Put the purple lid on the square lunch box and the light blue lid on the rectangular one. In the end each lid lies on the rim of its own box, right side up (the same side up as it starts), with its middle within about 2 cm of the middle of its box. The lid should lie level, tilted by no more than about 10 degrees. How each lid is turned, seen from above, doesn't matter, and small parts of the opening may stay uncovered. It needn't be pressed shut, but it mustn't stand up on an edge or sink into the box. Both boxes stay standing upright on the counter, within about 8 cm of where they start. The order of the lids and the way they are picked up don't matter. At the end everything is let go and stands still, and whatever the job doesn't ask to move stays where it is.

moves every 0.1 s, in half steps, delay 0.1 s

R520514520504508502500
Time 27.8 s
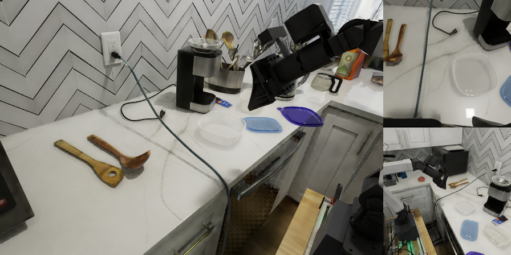C533 R549569386443568547564501577074

R539528540507518503500
R571556561508530501492
R595590571503536497492
R603604577502540495495
R606606576502540495500
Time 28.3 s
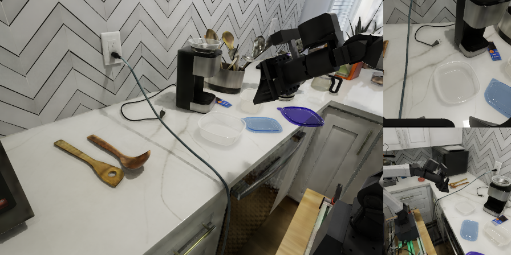C533 R557571399446557562575501566064

R605602574504540495494
R606600572504540495500
R607602570503540497493
R607610570502540496500
R606624567495542496493
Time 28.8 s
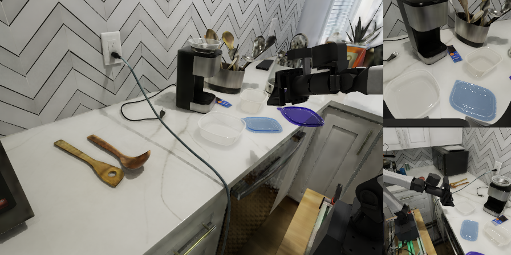C533 R576581419463543582591500541051

R606634561491542496500
R601626554490540498494
R595620547489538500500
R576606530488532501500
R562596517486526502500
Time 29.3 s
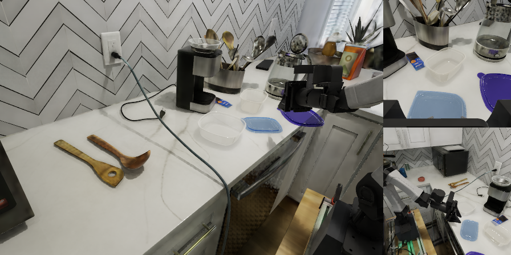C533 R594594437484535592598499517041

R541580497484518502500
R528566486485512500500
R517556481487508501500
R515556481487506501500
R517558477485506500500
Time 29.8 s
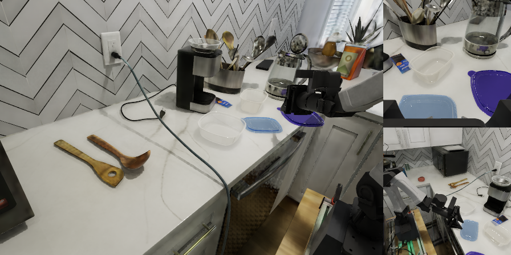C533 R598597441490534594599501511042

R517560477483506499500
R513550480486506498500
R508528488492504499500
R505512494
R502506496
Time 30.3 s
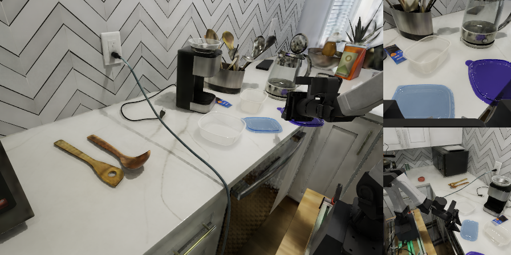C533 R600604438492539592600501508042

R501504498
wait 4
R501510522
R503518543
R504516565504500500500
R499492585513498501500
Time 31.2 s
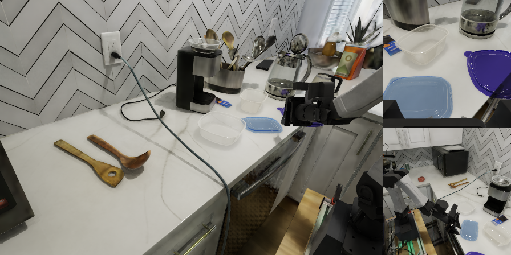C533 R602613439495546589600500506042

R495476594519498502500
R494480592516496503500
R494496563508496501500
R494506539503494499500
R489504524503494499500
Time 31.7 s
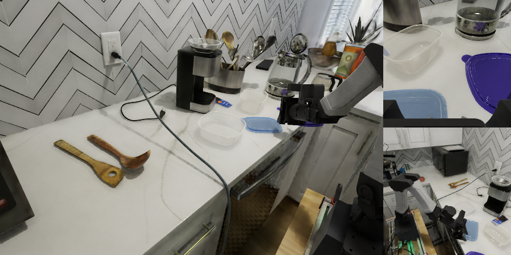C533 R603618450497545589600500503042

R489498524504494500500
R489490526506494501500
R489496524504494500500
R491508511500494500500
R493522497496494500500
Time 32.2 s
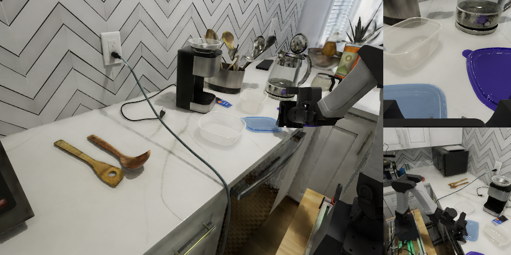C533 R603620451497546589600500503042

R491522496494492499500
R491520496494492499500
R493520497494494499500
R491520496494494499500
R491520496494494499500
R493520497494494499500
R493520497496494500500
R493518497496494498500
R494518495495494498500
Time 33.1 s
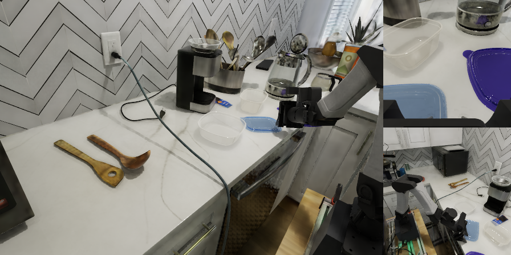C533 R603620451496545589600501504042

R494518493495494498500
R494518495495494498500
R494518495495494498500
R494518493495496498500
R494518493495496498500
R494518493495496498500
R494518493495496498500
R494518493495496498476
R494518493495496498476
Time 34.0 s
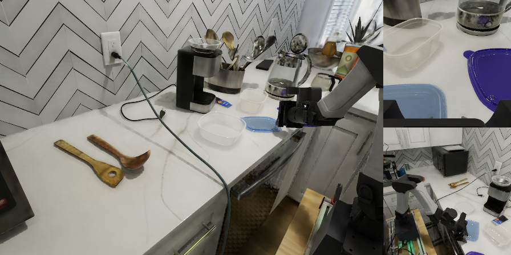C533 R602620451493545589600502507029

R501520492495498496477
R506518492495502496491
R506518492495502496494
R502520490495500498500
R504520491495502498500
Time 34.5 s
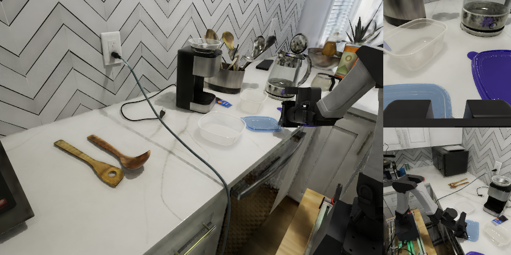C533 R601620451493545589600501507007

R504520491495502498500
R504518491494502499500
R502520490494502499500
R504518491494502499500
R504518491495502498500
R504518491495502498500
R504518491494502499500
R504520491494502499500
R504518491494502499500
R504518491494502499500
R504518491494502499500
R504518491494502499500
R504518491494502499510
R504518491495502498510
R504518491494502499507
R505520489495502498500
R505518489495502498500
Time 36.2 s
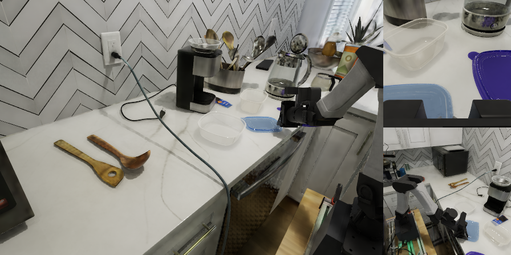C533 R601621452492545589600501508016

R505518489495502498500
R505518489495502498500
R505518489495502498500
R505518489495502498490
R505518489495502498490
R505518489495502498494
R502518490494502499500
R502518490494502499500
R502516490494502499500
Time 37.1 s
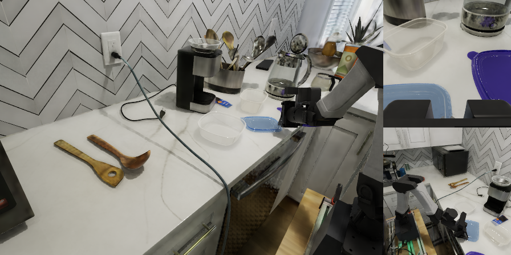C533 R602621452493545589600501508008

R502516490494502499500
R502516490
R502516490
R502516490
R502516490494502499500
R502516490
R502516490
R502516490
R502516490
R502516490
R502516490
R502516490
R502516490
R502516490
R502516490
R502496495500502500500
R503476499504502500500
R501454503510502502500
R501432507514502502500
R500394504514496502500
R499358506517490501500
R498320519523484502500
R496288538533482504500
R490278561539480506500
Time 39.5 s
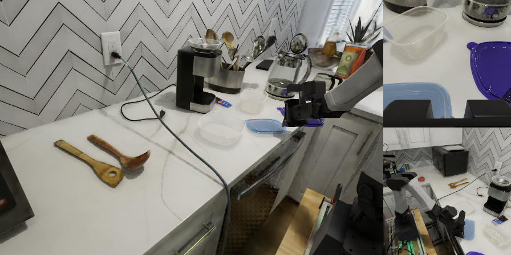C533 R603614445490556582599499512008

R487288569541478507500
R483326576537470506500
R483358578533462504500
R479394596531456503500
R477434606525452503500
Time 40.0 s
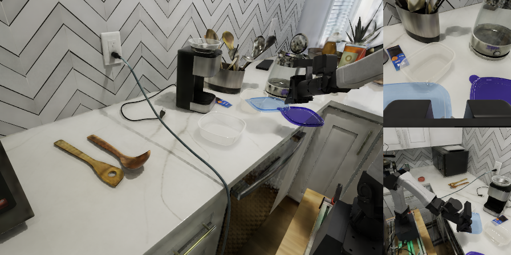C533 R602597457477549584597501526008

R474464602519452502500
R475466599522452501500
R477446586525460503500
R480428574528466502500
R485418553528478502500
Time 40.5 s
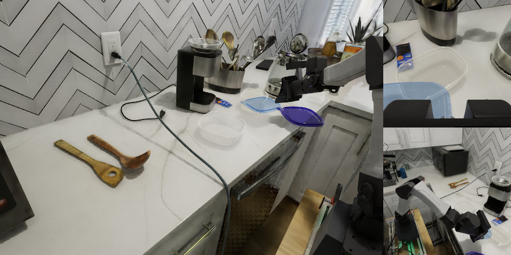C533 R599605473456550575587503549008

R490418537525486503500
R495420526523492502500
R498418528523496502500
R501420527523496502500
R501420527523498502500
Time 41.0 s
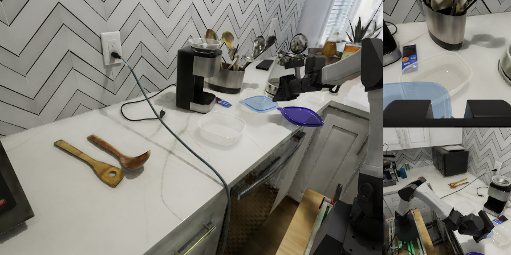C533 R597604475450548573583502555008

R501428522519498502500
R501442513515500500500
R499456506511500500500
R501466503508500501500
R500468500506500501500
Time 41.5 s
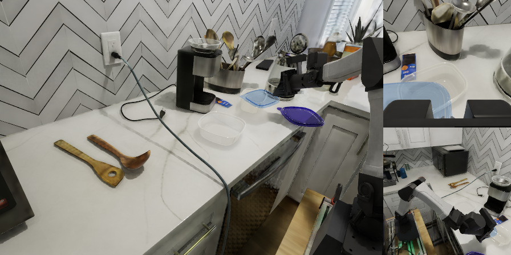C533 R598599478450543575583500556008

R500472500
R500480500
R500494500
hold
R500506500
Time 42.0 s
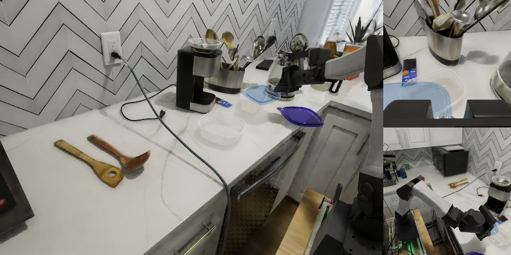C533 R598595479449540576583498556008

R500506500
R500504500
R500506500
R500504500
R500504500
R500504500
R500504500
R494502532498496499500
R489498563499494497500
R486502590502490496500
R480534588496488494500
R477554586492486494500
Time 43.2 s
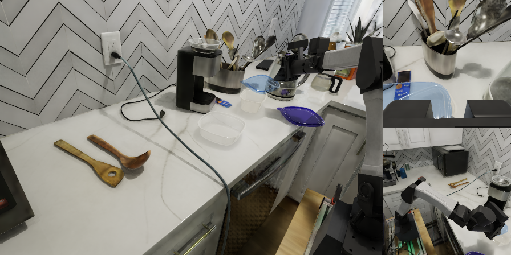C533 R597586490448537577582495557008

R477556586492484494500
R476562557494488495500
R479566528495490496500
R479574504490492498500
R480576500490494498500
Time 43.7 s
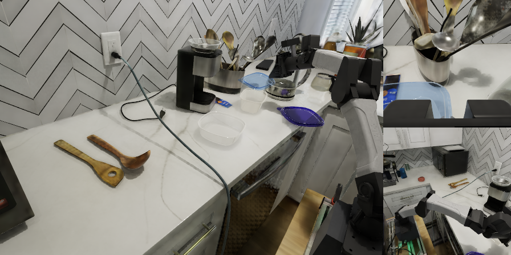C533 R597588503446540574579494561008

R480590495486494498500
R480604491481494498500
R481606489481494498500
R481604489481494498500
R481592489483494499500
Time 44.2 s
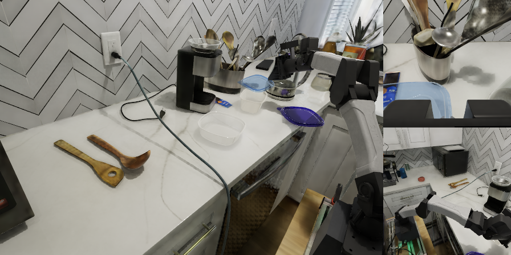C533 R597591503446541573579495561008

R481590489483496499500
R481590489483496499500
R481590489483496499500
R481590489483496499500
R481590489483496499500
R483582490485496500500
R490556493489496500500
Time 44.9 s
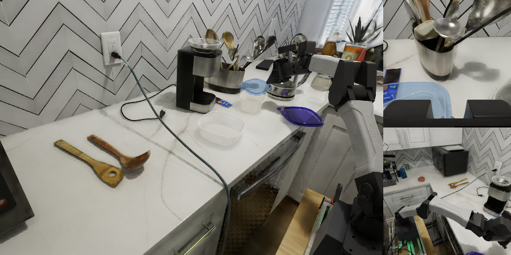C533 R595598502445544571578498562008

R497520497
R502490501
R504484502
R504484502
R504484502
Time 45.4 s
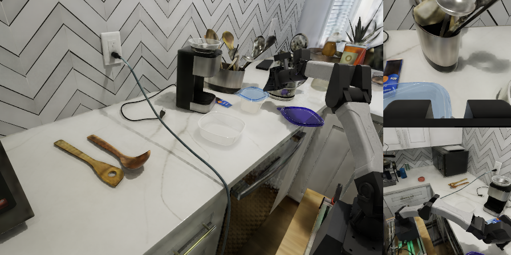C533 R594604501444547568577500564008

R504484502
R504486502
R504484502
R502486501
R501486503
R501486503
R501486503503502499514
R500486504503502499514
R501486503503502499509
R503488503
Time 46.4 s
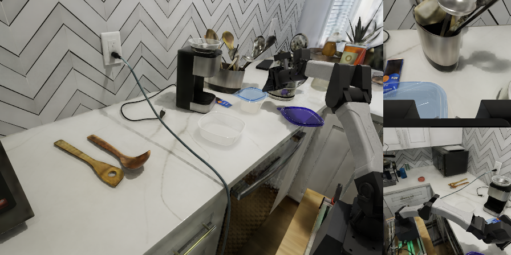C533 R594604501444547568577500564020

R503490503
R503490503
R503490503
R503492503
R501492503
R502494501
R502494501
R502494501
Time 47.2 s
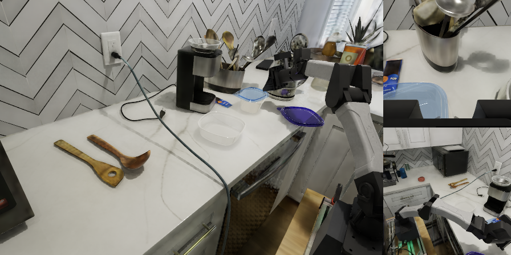C533 R594604501444548568577500563020

R500494500
R500494500
R500494500
R500494500
R500496500
R498496499
R498496499
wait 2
R501506498
R501508498
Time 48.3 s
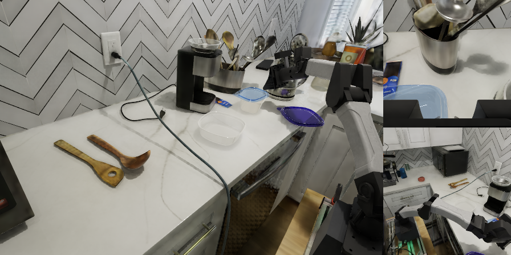C533 R594602501445547569578499563020

R499508497
R498490499502498501500
R498472499504500500500
R499448497509500500500
R501428498513500501500
R522458462501516498505
R543504425484532497505
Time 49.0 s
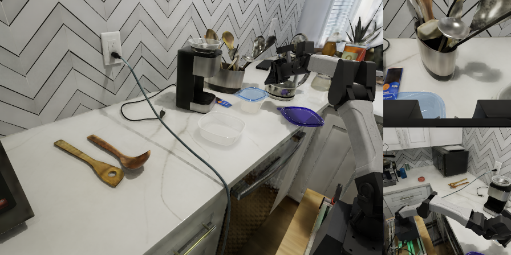C533 R595592501446541573578494562023

R559550397469548497507
R567570394464556497505
R574578393460560495507
R578574395463562494505
R577562403468560494506
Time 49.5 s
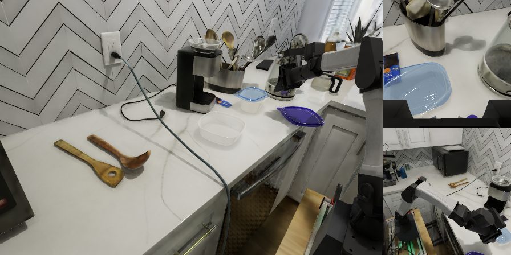C533 R604598480467556576591500540033

R574554408471556496500
R564544426476548496500
R555542437479540497500
R536536459483526499500
R523532473487516501500
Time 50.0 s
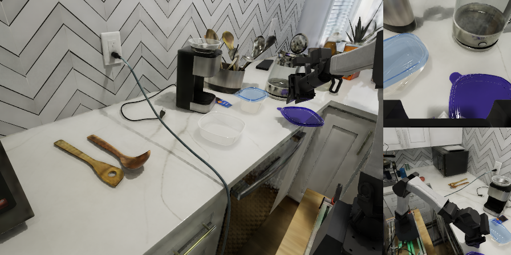C533 R615603465492567574599499512037

R514528482491510500500
R510528483491506500500
R509528484491506500500
R508524486493504501500
R508522488493504501500
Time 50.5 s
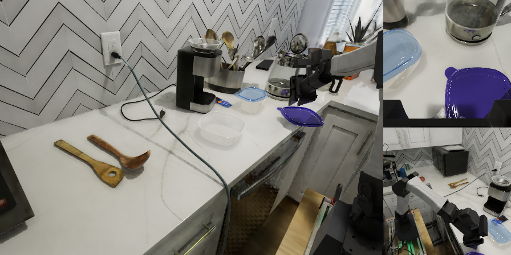C533 R616604464494568573600499509037

R504518491495502502500
R500512496
R499510497
R498506499
R498506499
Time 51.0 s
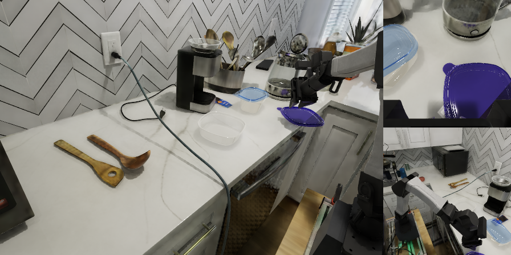C533 R617606463495570571600500507037

R498506499
R498506499
R498506499
R498506499
R498506499
R500504500
R500504500
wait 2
R495512522
R491520544
R487524564503498499500
R483518576506498501500
R481510581509498500500
R475502585511498500500
R475512561504498500500
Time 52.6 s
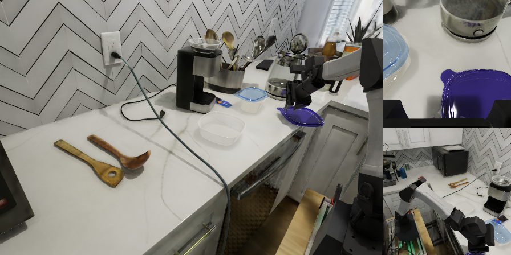C533 R617613472495571571600500507037

R478526534500498500500
R484530517496498498500
R488528512
R489520515498498499500
R489516515
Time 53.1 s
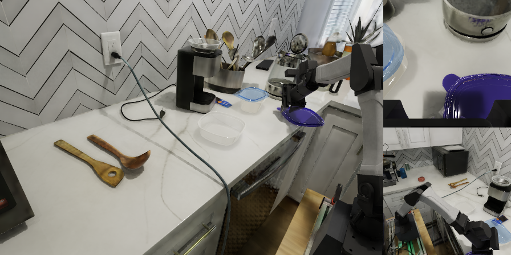C533 R615619476494573568600501507037

R488524508496498498500
R487532499495498498500
R489528500
R489526500
R489526500
R488526501
R488526501
R489526500
R489526500
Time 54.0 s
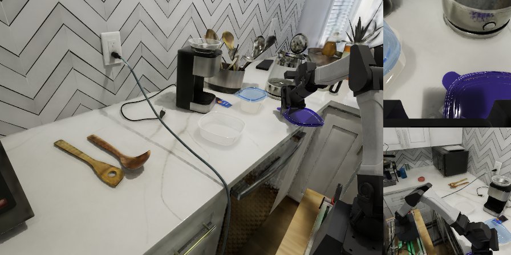C533 R615621475495573568600501507037

R489524500
R490524498
R494524495495498502500
R494522493495498502500
R495522491495498502500
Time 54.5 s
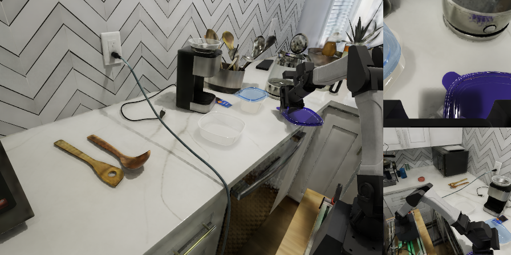C533 R615621477496573568600499507037

R495522491495498502500
R495522491495498502500
R493522490495498502500
R494522489495498502500
R494522489493498501500
R494522489492498503481
R496522489492498503481
R493522486492498503481
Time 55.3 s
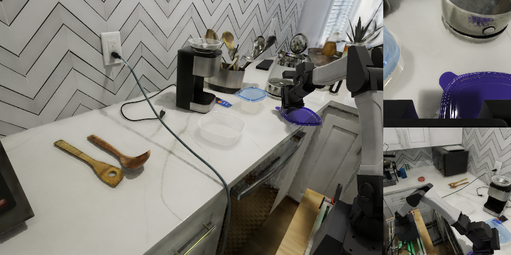C533 R615621477497572569600498507020

R496520485492498503492
R498520486494500504500
R498518486494500504500
R498520486492500503500
R498518486494500504500
R497518488494500504500
R498518486494500504500
R498518486494500504500
R498518486494500504500
R498518486494500504500
R498518486494500504500
R498518486494500504500
R498518486494500504500
R498518486494500504500
R498518486494500504500
R498518486495500502500
R498496490498500504500
R498474495503500503500
R497452497507500503500
R497432501512500503500
R487398479512494503500
R478366455512488503500
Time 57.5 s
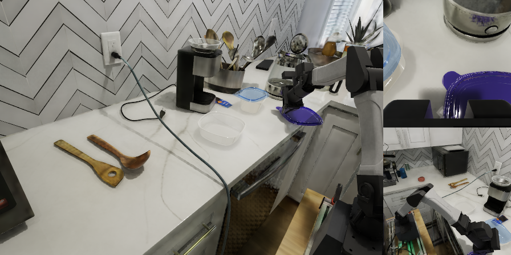C533 R615622476496573568600499507009

R470334445514484502500
R464302458524482500500
R458290466533482500500
R456294467538482499500
R445326456533476500500
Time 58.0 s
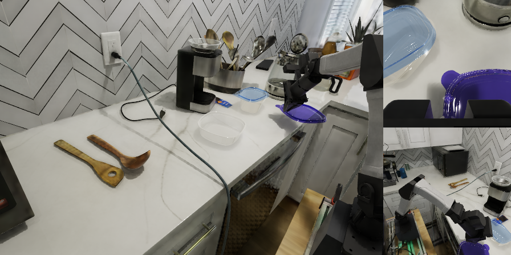C533 R607609462488578561599503516008

R438358448529468500500
R423390441526462501500
R413408439528458502500
R405418438530458502500
R403418443531458503500
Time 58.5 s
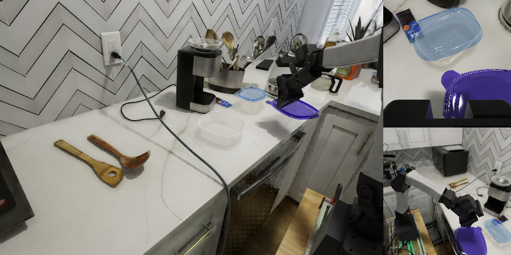C533 R592602448474577558593504536008

R402418445531458503500
R403420448532458506500
R403422448532458508500
R403424448532460508500
R401426447531460509500
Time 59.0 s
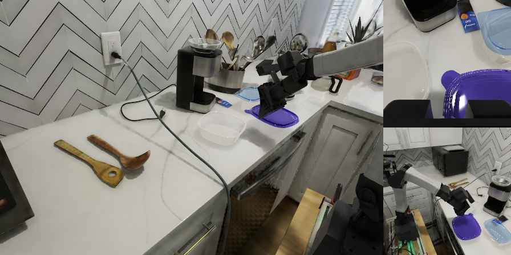C533 R568606430456576547577506564008

R401426447531460509500
R407426454530462511500
R415426460529466513500
R433422474529474513500
R446422484529480513500
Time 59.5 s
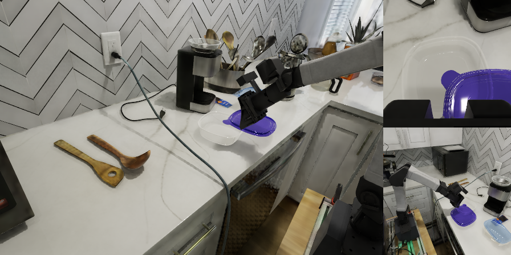C533 R550609416444575535558506581008

R466418502529488513500
R484418512527494514500
R494418519525498513500
R495418522525498513500
R495416522525498513500
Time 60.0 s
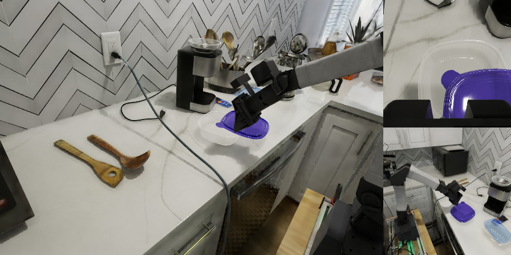C533 R546609414442575533554505584008

R495416522525498513500
R495420520525500513500
R495432515519500511500
R499456508513500506500
R500480504
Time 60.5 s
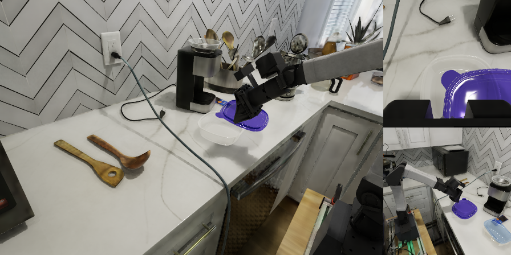C533 R545599416437568539553500585008

R501492503
R501494503
R501496503
R501496503
R501496503
R501496503
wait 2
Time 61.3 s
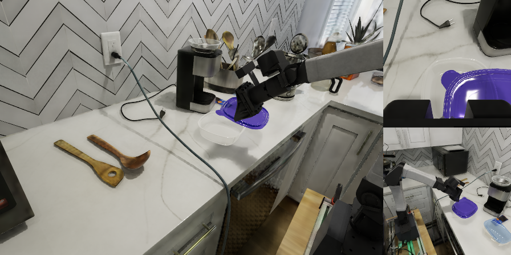C533 R545599416437567540553499585008

hold
R471498500
R442496498497500501500
R417496500
R404504499493500501500
R409522497487502499500
R414530496486506496500
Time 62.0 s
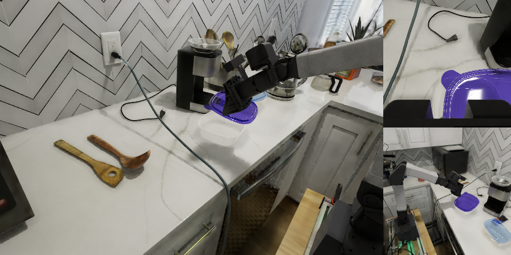C533 R532594416434564540550498587008

R442540498487506494500
R470548499487506494500
R492556503486506492500
R496556505486506492500
R501560498487506490500
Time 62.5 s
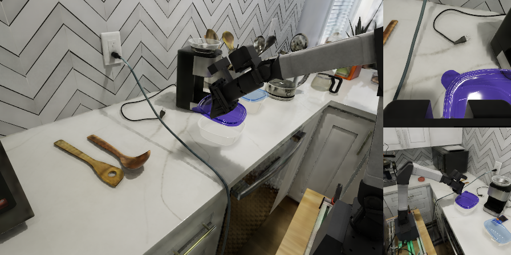C533 R524598415436567537550500586008

R506566492485504489500
R506560492485504489500
R506562492484504491500
R506558492486504492500
R504550491488504492500
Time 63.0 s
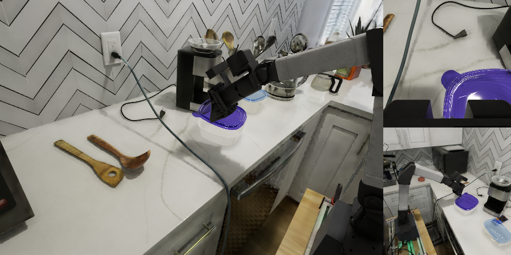C533 R524601415438569536551500586008

R504550491488504492500
R506550492488504492500
R506548492488504492500
R503542493490502493500
R503528493494502495500
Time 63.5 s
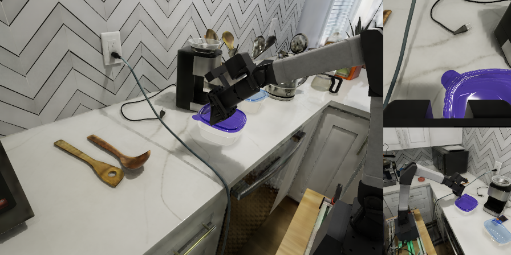C533 R525605414440572535552502585008

R502514495
R502506495
R502506496
R502506496
R502504496
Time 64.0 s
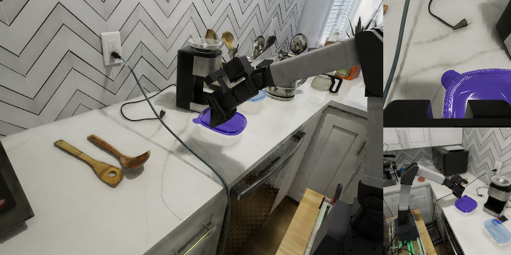C533 R525607414441573534553503585008

R501502498
R499502497
hold
hold
hold
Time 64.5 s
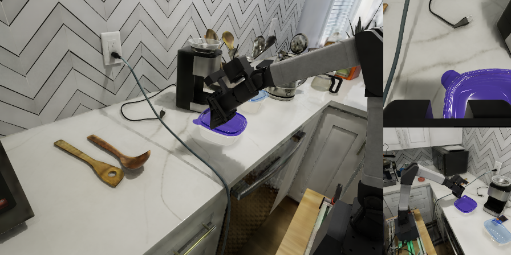C533 R525607414441573534553503585008

hold
hold
R499500502500500500513
R500500500500500500513
R499498502500500500510
hold
